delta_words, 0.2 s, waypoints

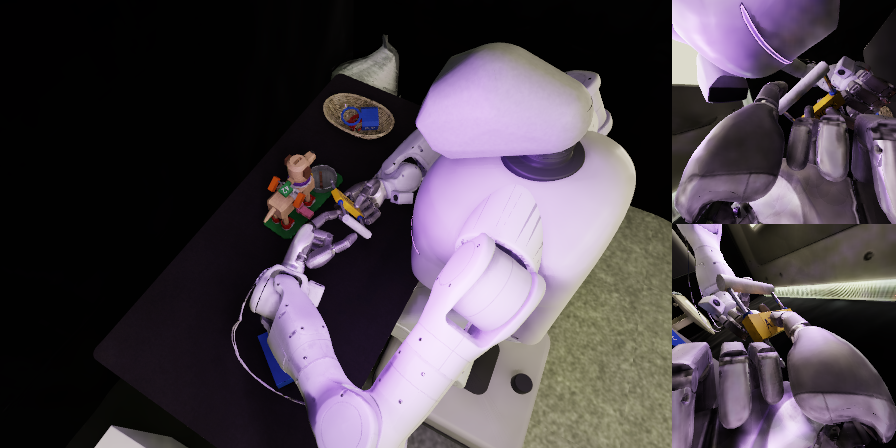R 40 822 530, -19 -60 -77, 71 -63 32, 11, tips -42 -85 195, -43 -104 196, -25 -77 96, -5 -81 91, 14 -87 80. L 29 800 457, 95 -3 32, -30 28 91, 45, tips -46 69 199, -45 122 198, -22 72 103, -2 75 100, 16 82 87. Camera 1045, 0 86 51, 100 0 0

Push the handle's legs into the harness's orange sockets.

R right 0 tipaway 0 close 11t500501500i500501500m500500500r500500500 L right 13 away 5 tipaway 1 cw 1 open 3t500500500i500500500
